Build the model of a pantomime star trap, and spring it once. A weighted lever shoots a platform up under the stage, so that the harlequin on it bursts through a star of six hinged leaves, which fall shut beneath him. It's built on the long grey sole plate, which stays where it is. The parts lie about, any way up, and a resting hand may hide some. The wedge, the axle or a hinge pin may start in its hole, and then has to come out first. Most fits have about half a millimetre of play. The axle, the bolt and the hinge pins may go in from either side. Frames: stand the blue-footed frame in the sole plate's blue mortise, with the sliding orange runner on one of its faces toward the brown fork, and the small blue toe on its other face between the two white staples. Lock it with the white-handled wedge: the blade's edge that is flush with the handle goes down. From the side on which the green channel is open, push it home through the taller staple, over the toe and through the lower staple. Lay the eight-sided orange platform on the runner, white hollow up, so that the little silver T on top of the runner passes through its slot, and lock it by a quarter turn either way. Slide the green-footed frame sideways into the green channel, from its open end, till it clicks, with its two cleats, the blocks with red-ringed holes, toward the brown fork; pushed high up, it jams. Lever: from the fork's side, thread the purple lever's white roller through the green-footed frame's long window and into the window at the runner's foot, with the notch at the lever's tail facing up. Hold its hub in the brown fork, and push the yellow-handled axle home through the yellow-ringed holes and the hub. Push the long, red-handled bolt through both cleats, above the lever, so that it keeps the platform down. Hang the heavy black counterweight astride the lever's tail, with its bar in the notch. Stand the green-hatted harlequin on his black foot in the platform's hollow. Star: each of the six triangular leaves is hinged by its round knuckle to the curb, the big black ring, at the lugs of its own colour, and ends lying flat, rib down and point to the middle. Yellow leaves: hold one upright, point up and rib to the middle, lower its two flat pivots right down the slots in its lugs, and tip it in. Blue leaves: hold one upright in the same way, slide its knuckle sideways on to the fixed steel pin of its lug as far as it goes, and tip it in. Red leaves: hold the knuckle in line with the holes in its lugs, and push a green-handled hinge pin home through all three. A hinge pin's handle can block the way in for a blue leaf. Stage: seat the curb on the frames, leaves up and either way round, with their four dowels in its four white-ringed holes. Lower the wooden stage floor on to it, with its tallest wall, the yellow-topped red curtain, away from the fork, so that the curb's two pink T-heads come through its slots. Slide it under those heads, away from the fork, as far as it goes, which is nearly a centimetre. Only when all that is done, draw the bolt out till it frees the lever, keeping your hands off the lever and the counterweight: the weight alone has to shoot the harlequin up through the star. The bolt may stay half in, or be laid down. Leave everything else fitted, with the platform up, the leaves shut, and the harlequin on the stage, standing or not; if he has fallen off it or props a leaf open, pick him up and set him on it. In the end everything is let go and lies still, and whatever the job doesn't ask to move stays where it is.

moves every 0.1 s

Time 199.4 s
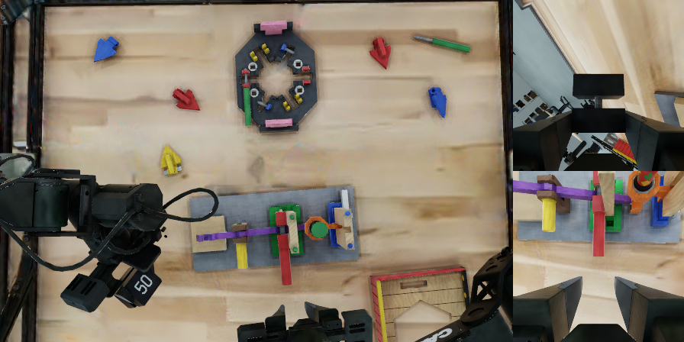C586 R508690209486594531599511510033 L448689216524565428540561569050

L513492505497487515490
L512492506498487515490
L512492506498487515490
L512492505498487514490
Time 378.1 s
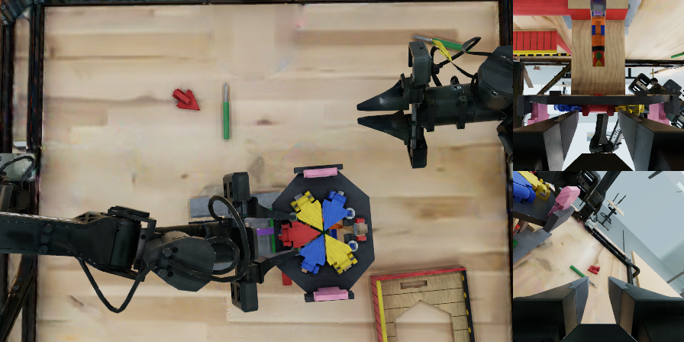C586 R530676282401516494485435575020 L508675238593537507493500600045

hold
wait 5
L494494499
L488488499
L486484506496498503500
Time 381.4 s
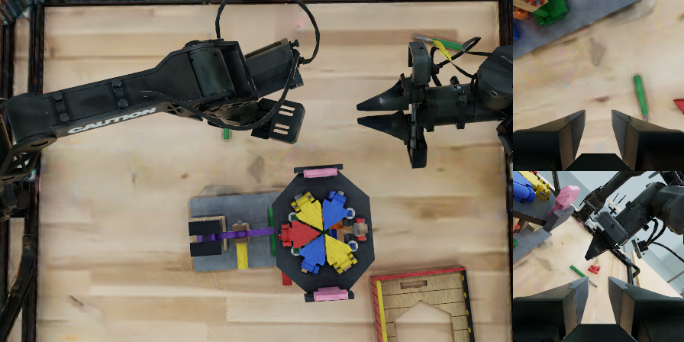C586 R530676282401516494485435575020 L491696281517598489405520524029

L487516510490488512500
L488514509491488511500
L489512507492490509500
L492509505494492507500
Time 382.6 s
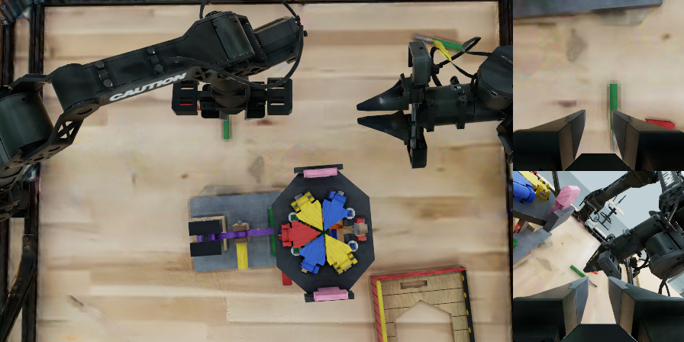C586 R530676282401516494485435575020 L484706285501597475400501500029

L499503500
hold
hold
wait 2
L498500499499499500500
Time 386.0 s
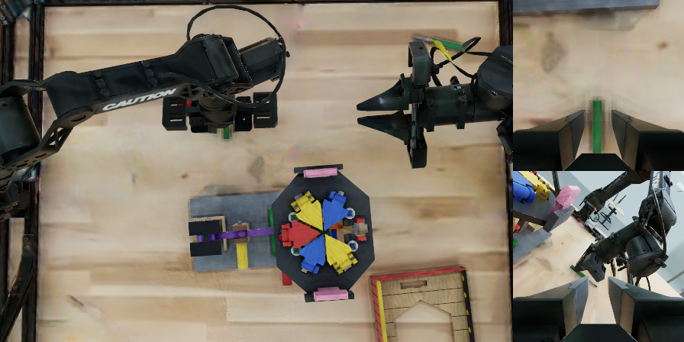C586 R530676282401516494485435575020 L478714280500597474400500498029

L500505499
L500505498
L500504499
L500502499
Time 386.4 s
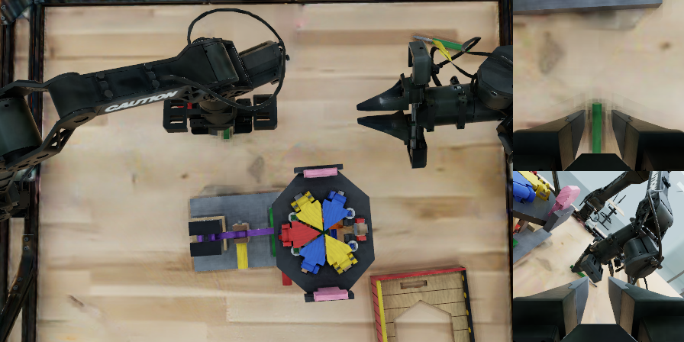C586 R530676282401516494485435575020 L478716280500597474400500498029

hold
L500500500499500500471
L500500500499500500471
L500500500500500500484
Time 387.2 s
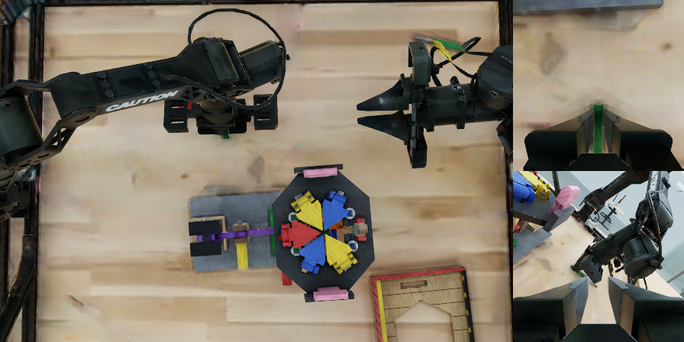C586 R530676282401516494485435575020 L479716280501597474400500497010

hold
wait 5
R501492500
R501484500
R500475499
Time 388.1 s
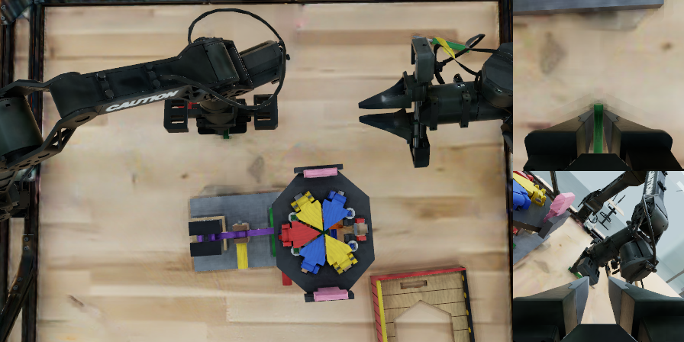C586 R530672282401516494485435575020 L479716280501597474400500497010

R500469499
R500458499
R501452499
R501449499
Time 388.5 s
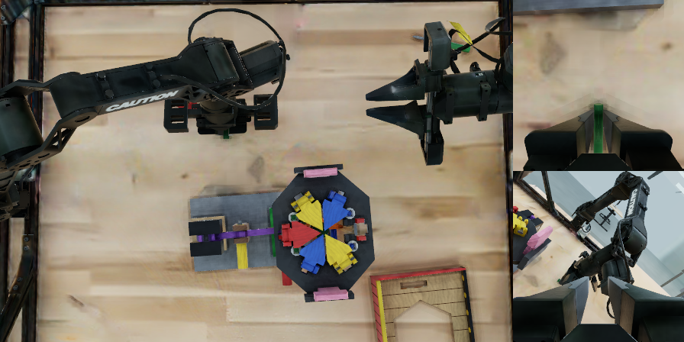C586 R530656282401516494485435575020 L479716280501597474400500497010

R501451499
R501459499501500499493
R501467499501500499493
R500483499500500500495
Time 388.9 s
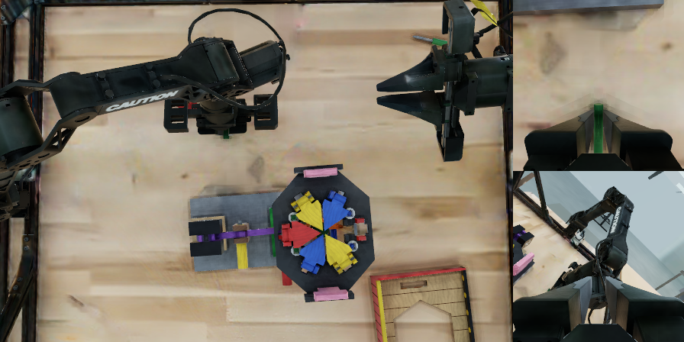C586 R530641282402517494484435574014 L479716280501597474400500497009

R500494500
hold
hold
hold
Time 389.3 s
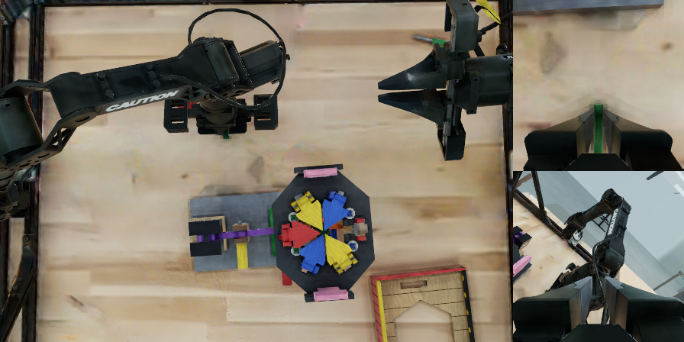C586 R530640282401516495485434574013 L479716280501597474400500497009

R497502497498500499500
R490507490493499496500
R482514479487497492500
R475522469482496488500
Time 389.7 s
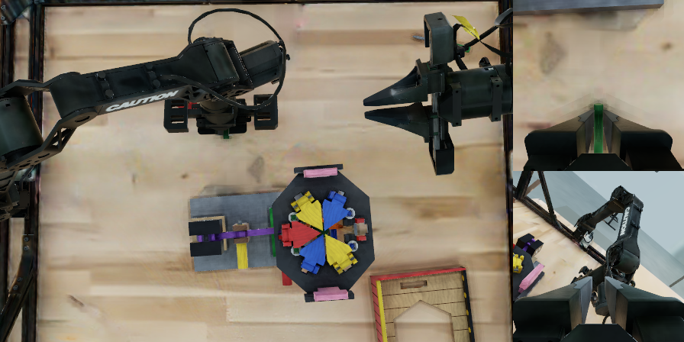C586 R525644276403523489478445581013 L479716280501597474400500497009

R471528459480496485500
R471533451480496482500
R475535444481497481500
R482536441484497480500
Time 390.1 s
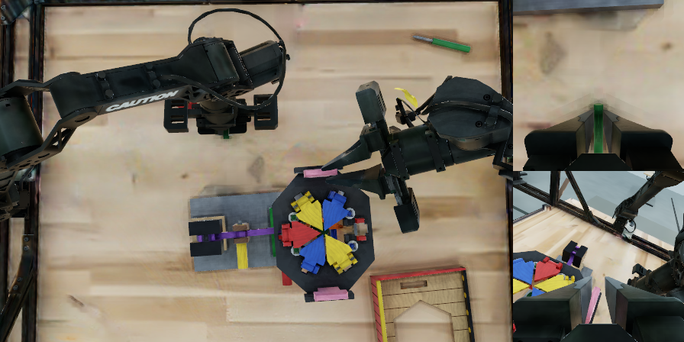C586 R515658255412541476464476590013 L479716280501597474400500497010

R488534442487498481500
R494529449491499483500
R498523460494500487500
R500514477497500492500
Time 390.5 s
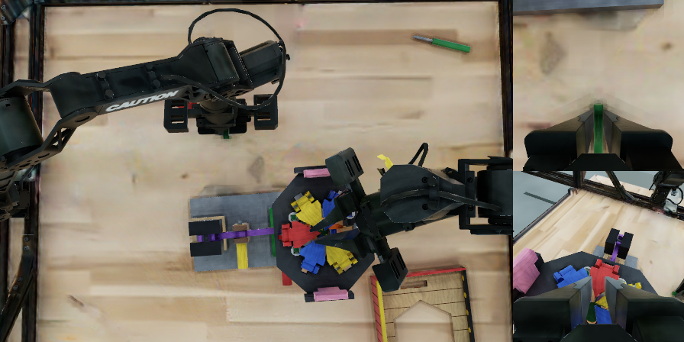C586 R513669237422555470460493591013 L479716280501597474400500497010

R500506491499500497500
hold
hold
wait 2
L500492500
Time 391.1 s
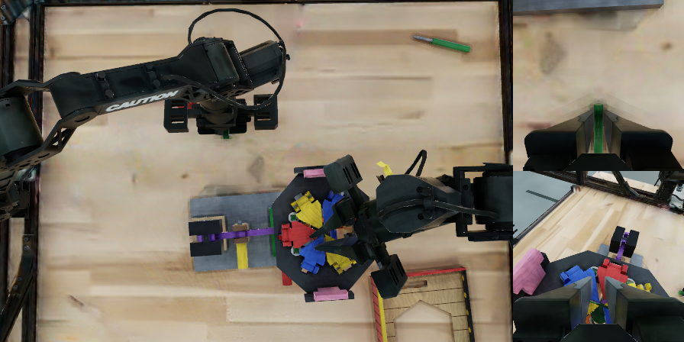C586 R513670235424557469459495591013 L479716280501597474400500497010

L500483500
L505471498502500497491
L508465494504501494491
L516461488507501489491
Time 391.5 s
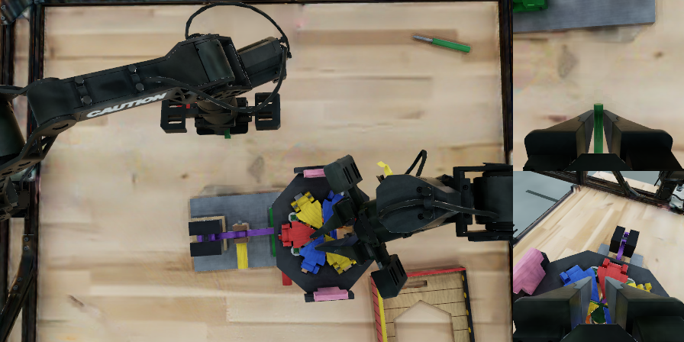C586 R513670235424557469459495591013 L481704278506597477400506498010

L522462484510501485491
L523463480510501483491
L523465479509502482491
L520465477507501482491
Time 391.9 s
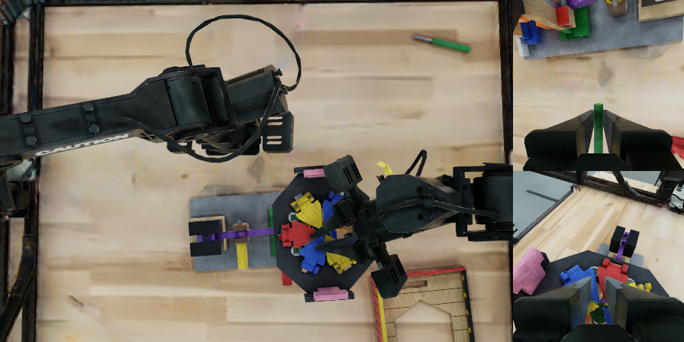C586 R513670235424557469459495591013 L490690270528595489404529503010

L519463476506501482491
L517463473505501481491
L517463471504501481491
L516464467502500480491
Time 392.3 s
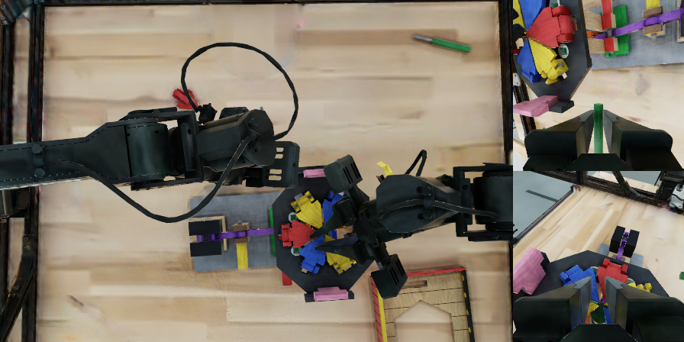C586 R513670235424557469459495591013 L497677261549587495413549507010

L515466464501500480491
L513474464500501483491
L511480466499501486491
L510484468498501488491
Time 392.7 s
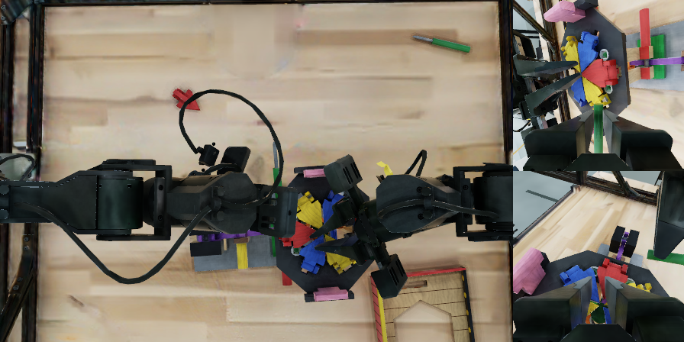C586 R513670235424557469459495591013 L503666247568573494427568508010

L509489466497501489491
L509495464496501490491
L509499464495501491491
L505499477497501494491
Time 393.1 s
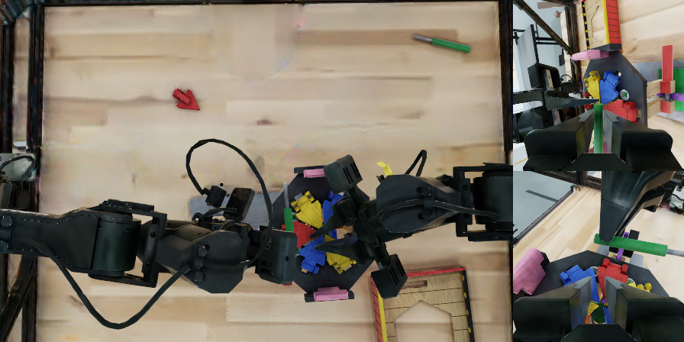C586 R513670235424557469459495591013 L507663232578561490439579504010

L504502477497501495491
L504506471496501495491
L505508463495502494491
L503505477496501497491
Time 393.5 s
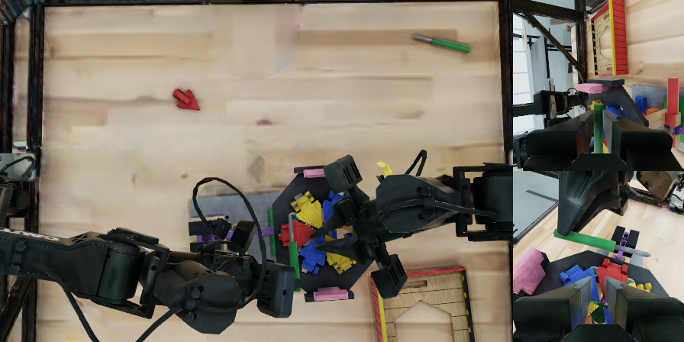C586 R513670235424557469459495591013 L508666220582555485444583501010

L501506479497501497491
L500507477497501496491
L500510475496501496491
L500508480496501497491
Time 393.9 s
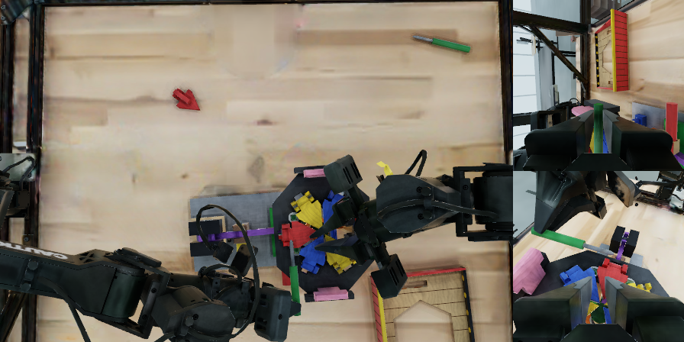C586 R513670235424557469459495591013 L508668212584551482448585499010

L500506487498501498491
L500507492
L500509495
L500509497499500500491
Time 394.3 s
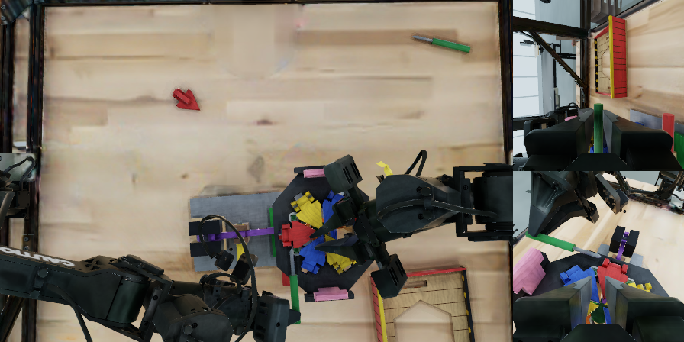C586 R513670235424557469459495591013 L508672209585549481450586498010

L499508497
L499506498
L500505498
L500505498
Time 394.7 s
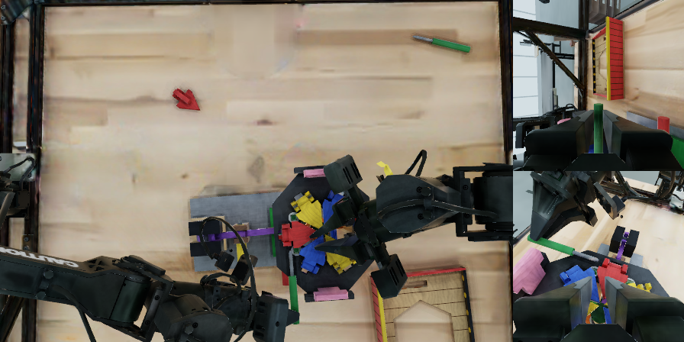C586 R513670235424557469459495591013 L508674208585549480449586497010

L500505499
L500505499
L500503499
hold
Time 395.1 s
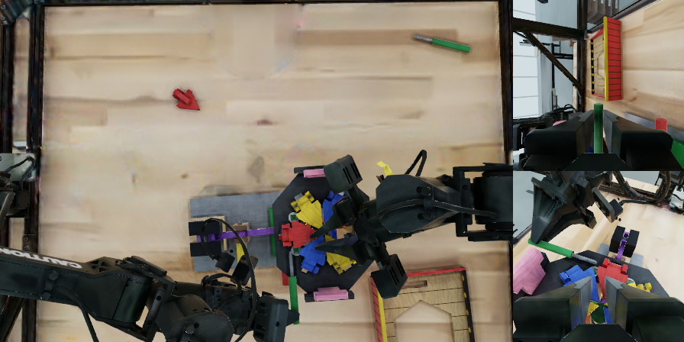C586 R513670235424557469459495591013 L508676208585549480449586497010

hold
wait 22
R500502500 L499501501
R500504500 L497503502500499501491
R500504500 L497504502
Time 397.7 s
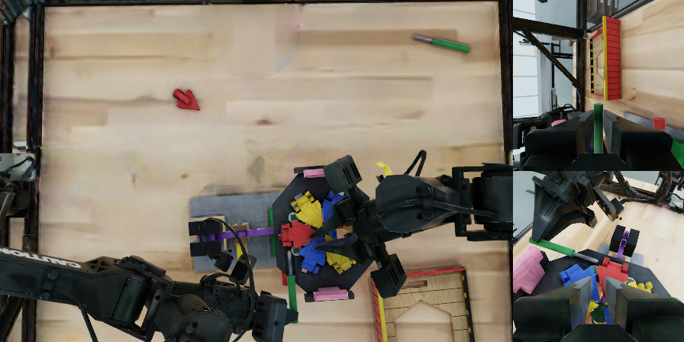C586 R513671235424557469459495591013 L508676208585549481449586497010

R500504500 L499502501
R500505500
R500504500
R500504500
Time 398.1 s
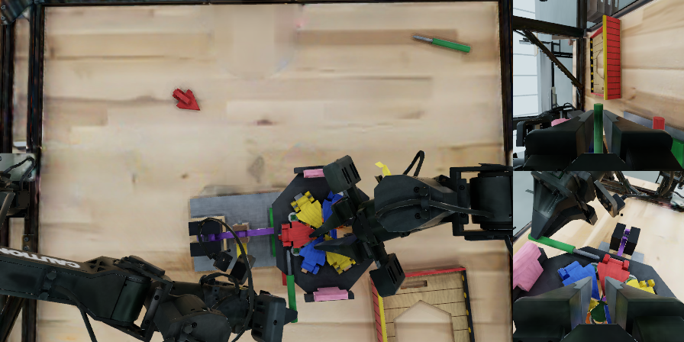C586 R513673235424557469460495591013 L507676208585549481449586496010

R500503500
R500502500
R500502500
R500503500
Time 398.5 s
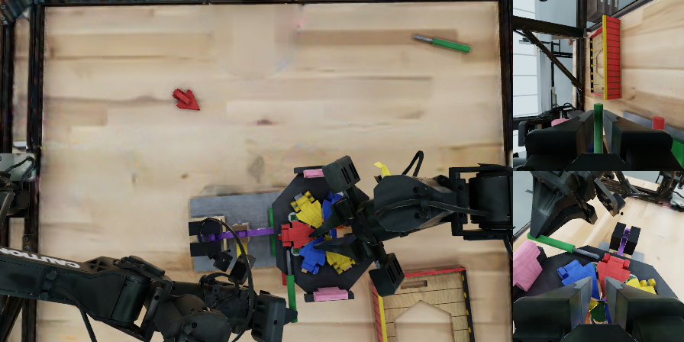C586 R513673235423557469460495591013 L507676208585549481449586497010

R500503500
R500500500 L500500500
hold
hold
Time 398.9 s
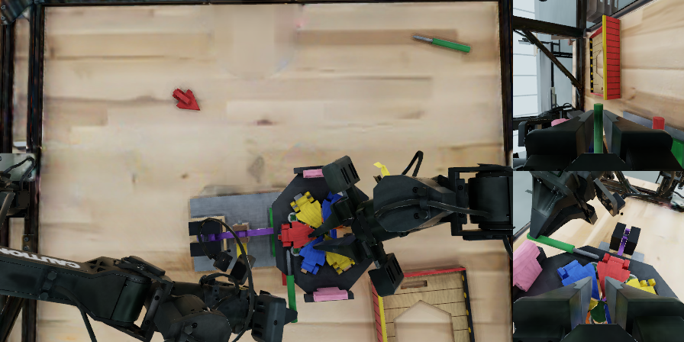C586 R513673235424557469460495591013 L507676208585549481449586497010

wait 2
L500500500
L499501501
L498503502501500501491
L498502501
L499501502
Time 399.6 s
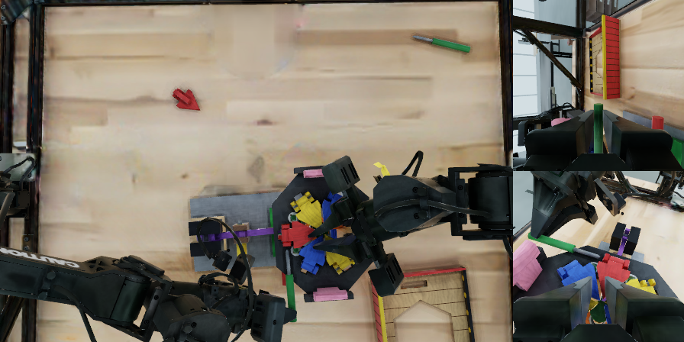C586 R513673235424557469460495591013 L507676208585550481449586497010

L499501503
L499502504
L500501503
L500502504
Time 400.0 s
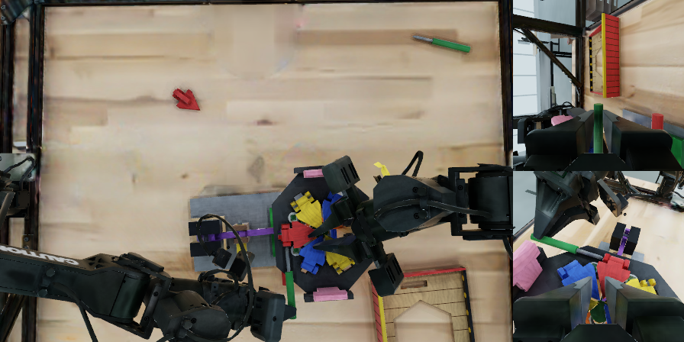C586 R513673235424557469460495591013 L507676209585550481449586497010

L499501504
L499501504
L499501504
L499501504
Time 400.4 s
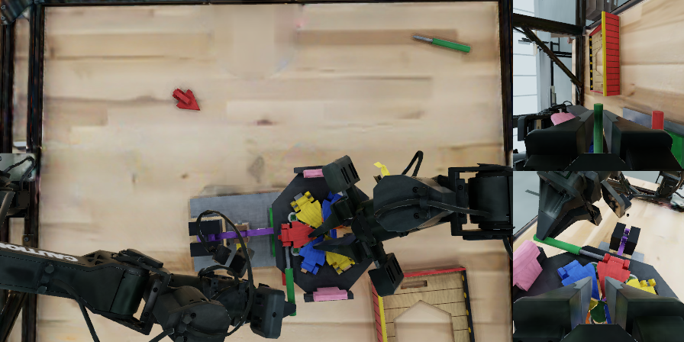C586 R513673235423557469460495591013 L507676210585550481449586497009

L500501504
L499501505
L500501506
L500501505
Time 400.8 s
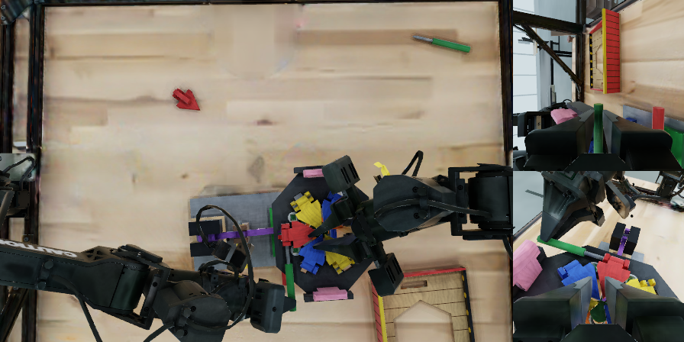C586 R513673235423557469460495591013 L507676212585550481449586497010

L499501505
L499501505
L499502505
L499502505
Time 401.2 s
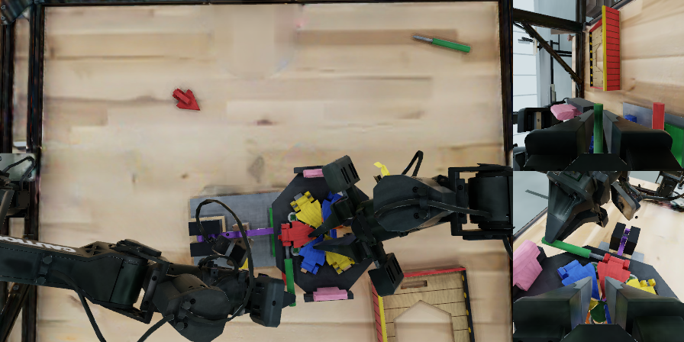C586 R513673235423557469460495591013 L507676214585550481449586497009

L500501505
L499501505
L499501505
L499501505
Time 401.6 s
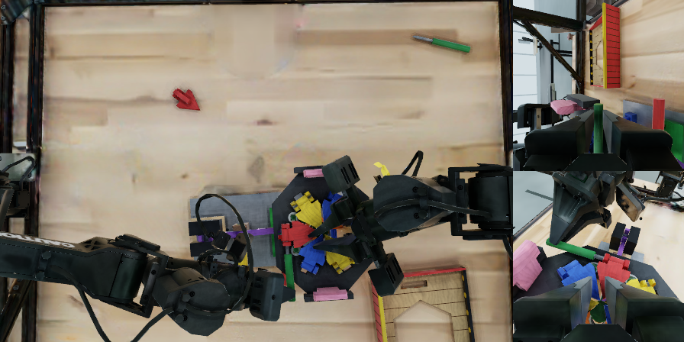C586 R513673235423557469460495591013 L507676216585550481449586497010

L500501505
L499501505
L499501505
L499501505
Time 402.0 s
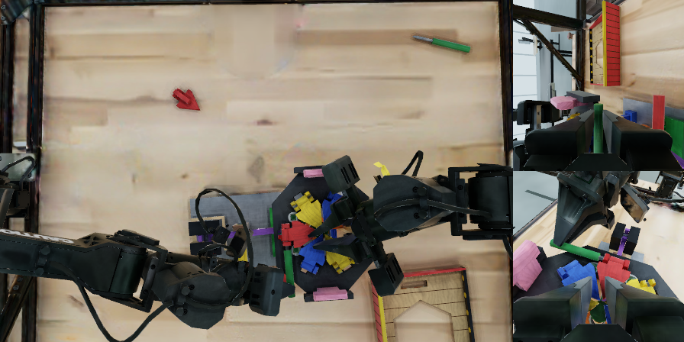C586 R513673235423557469460495591013 L507676217585550481449586497009

L499501505
L499502503
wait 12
L500500500
hold
hold
hold
L500498500500500499514
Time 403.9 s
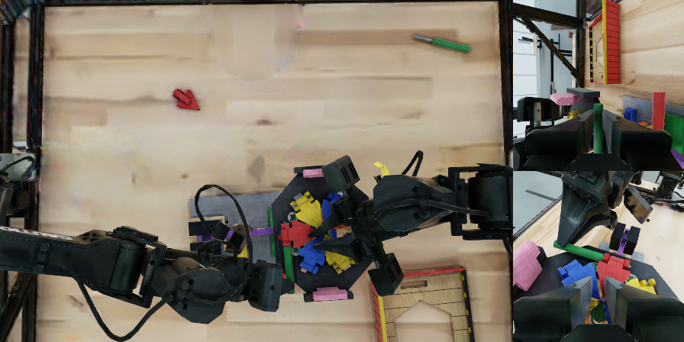C586 R513673235423557469460495591013 L506676218585549481449586497010

L500497499
L500498499499500499515
L501495498499501499506
L501496499
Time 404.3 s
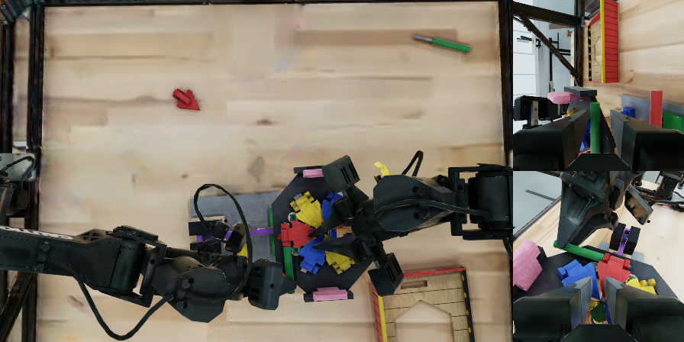C586 R513673235423557469460495591013 L506677219584550481448586497026

L502495499
L501496499
L501496498
R500494501 L501497499
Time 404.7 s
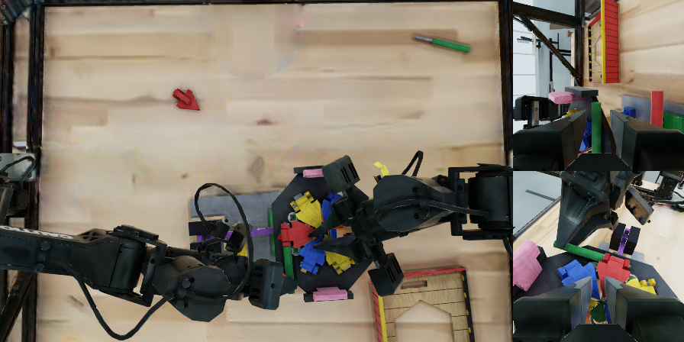C586 R513673235424557469460495591013 L506677219585550481449586496026

R500489500 L500498500
R499486500
R502486501
R505487501
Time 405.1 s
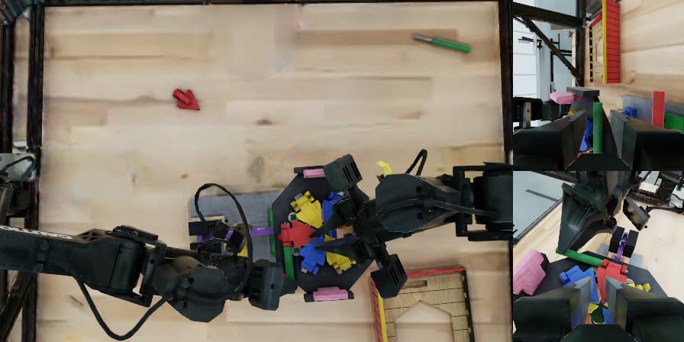C586 R513669235424557469460495591013 L506676219585550481449586496026

R507488501
R506489501
R505490501
R505491500
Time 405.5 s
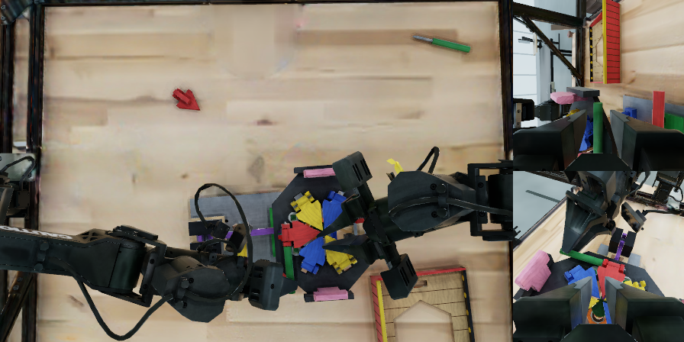C586 R516666236424557470460495592013 L506676219585550481449586496026

R504492500
R502494500
R503496501
R505498501
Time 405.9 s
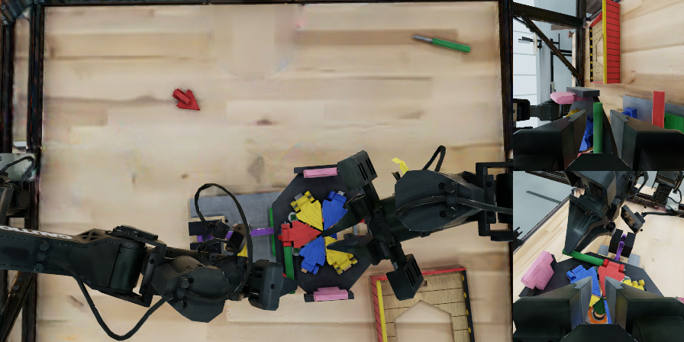C586 R517664236424557470460495592013 L506676219585550481449586496026

R506498501
R505499500
R505498500
R505499501
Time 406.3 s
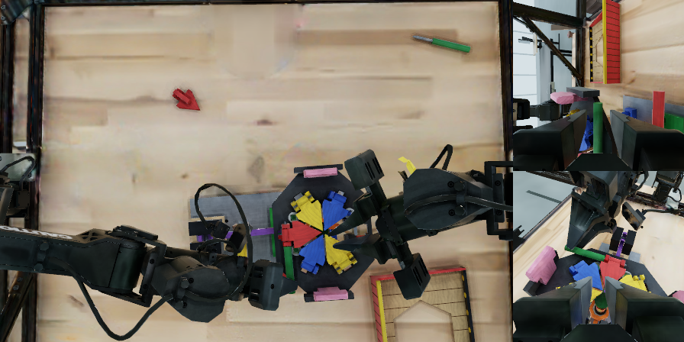C586 R519664236424557470460495592013 L506676219585550481449586496026

R505499501
R505499500
R505498500
R505498501
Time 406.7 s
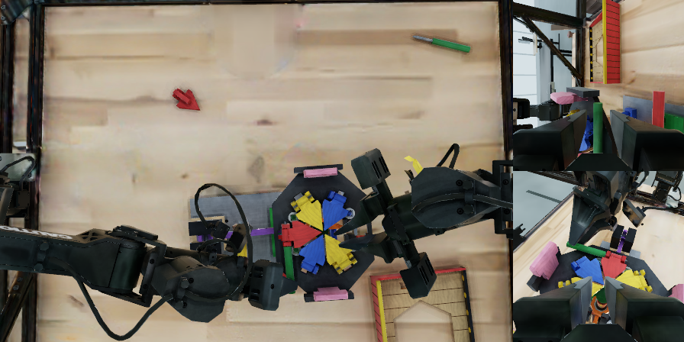C586 R521664236424557470460495592013 L506676219585550481449586496026

R504498501
R504498500
R504499500
R502498500
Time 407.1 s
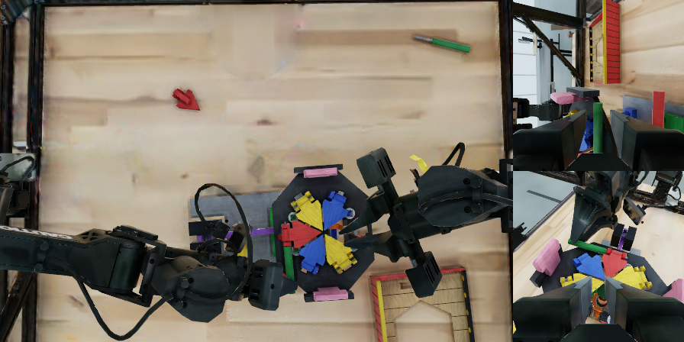C586 R523664237424557470460495592013 L506676219585550481449586496026

hold
R500497500
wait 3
L500491499
L500482500
L500471500
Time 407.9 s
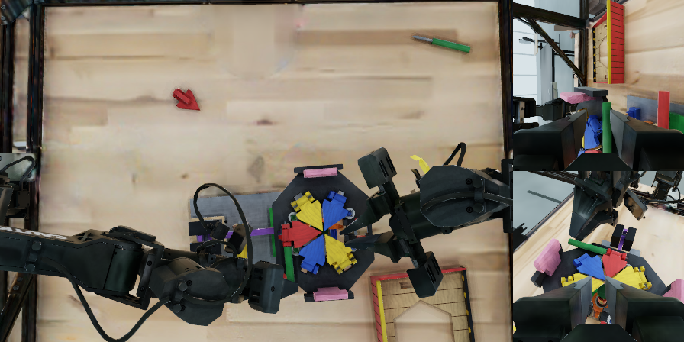C586 R523664237424557470460495592013 L507671219585549481449586496026

L499464500
L499455500
L498449501
L498446501
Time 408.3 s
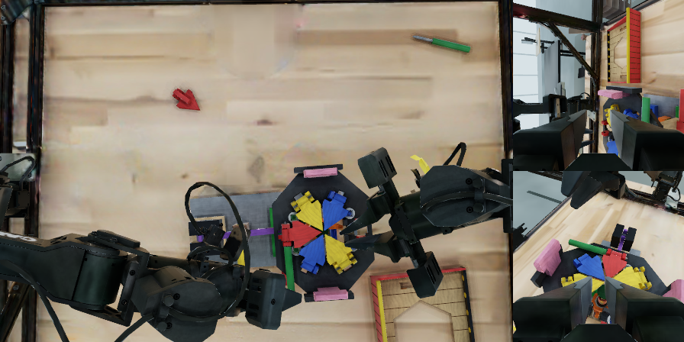C586 R523664237424557470460495592013 L507653218585549481449586496026

L498446501
L499446500
L499448500
L499457500
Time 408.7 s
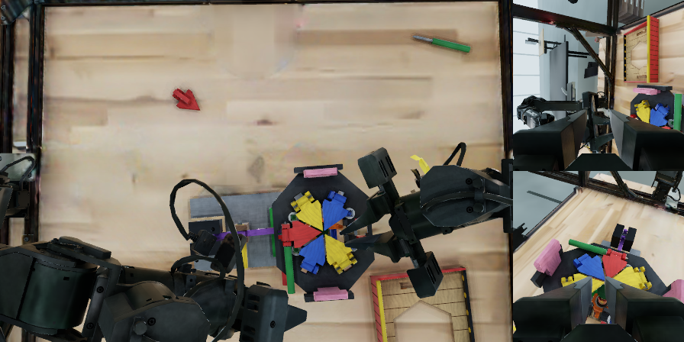C586 R523664237424557470460495592013 L507632219585549481449586496026

L499466500
L499482500
L500495500
hold
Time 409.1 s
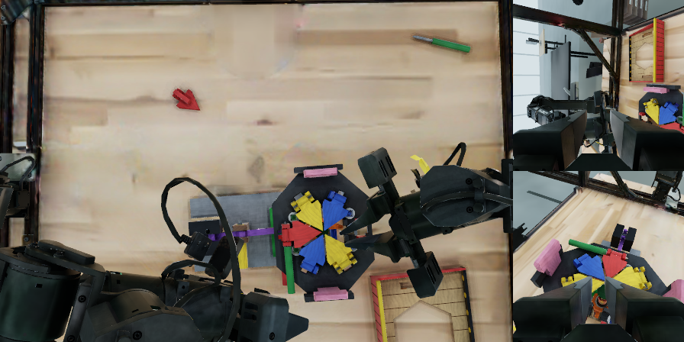C586 R523664237424557470460495592013 L507625219585549481449586496026

hold
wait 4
L501505505500498501500
L505520520500495505500
L508540540500492511500
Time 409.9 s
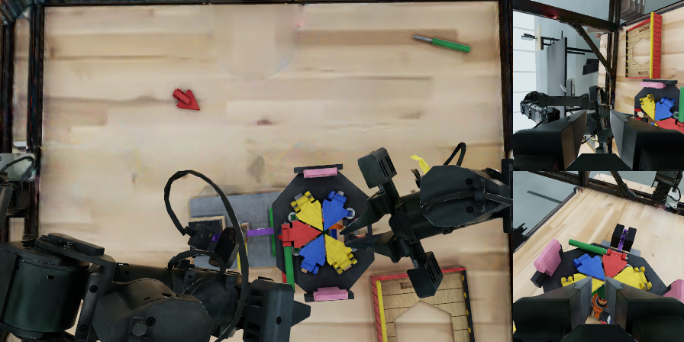C586 R523664237424557470460495592013 L507628221584551483447585495026

L507559562499488517500
L500575577497484522500
L488584588494481525500
L473588592491478526500
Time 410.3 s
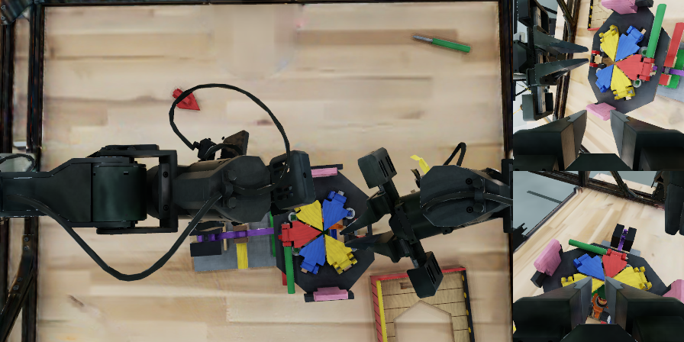C586 R523664237424557470460495592013 L507656251569573497428567479026

L457588591488476527500
L444584582485476526500
L435576570483476523500
L431566554482477520500
